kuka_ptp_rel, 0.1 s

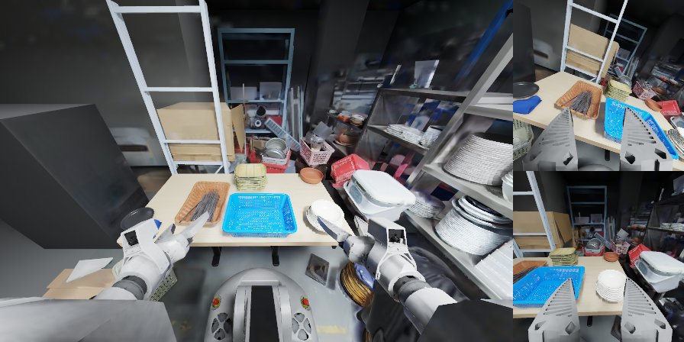R joints -144 4 8 -166 5 -24 6, 214 -260 267, 93 -1 -37, -1 -100 -1, 119. L joints 142 -18 -9 -167 -16 32 -11, 212 258 259, 92 1 -39, 14 -94 32, 119. Base. Camera -114 24 683, 84 0 -55, 0 -100 0

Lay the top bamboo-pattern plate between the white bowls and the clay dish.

L: GRIP(118.9)
SET_base({forward 4.5, left -1.7, turn_left 0.01})
